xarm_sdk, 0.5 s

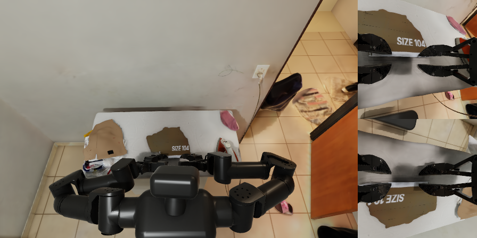R 327 -30 36, 41 51 -76, 87 2 49, 20. L 324 73 41, 44 -49 -75, -87 -3 -49, 21. Camera -107 -21 1178, 53 1 -85, 0 -100 -1
right.set_servo_cartesian([326.9, -30.3, 35.9, 146.9, -25.7, 107.2])
right.set_gripper_position(162)
left.set_servo_cartesian([324.4, 72.6, 40.6, -146.7, -26.3, -104.2])
left.set_gripper_position(168)

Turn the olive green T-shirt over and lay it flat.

right.set_servo_cartesian([330.8, -30.0, 39.2, 146.1, -25.7, 107.6])
right.set_gripper_position(211)
left.set_servo_cartesian([326.8, 74.3, 40.3, -146.6, -25.9, -104.2])
left.set_gripper_position(215)
